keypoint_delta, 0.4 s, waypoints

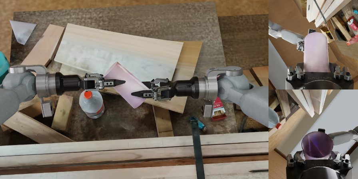R -1 935 344, -100 2 -3, 0 -78 -63, 73. L -37 917 369, 99 7 9, -11 85 51, 66. Camera 1297, 0 94 35, 100 0 0

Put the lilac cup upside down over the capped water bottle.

R512499500500522516500478482 L501501500504465479495535521
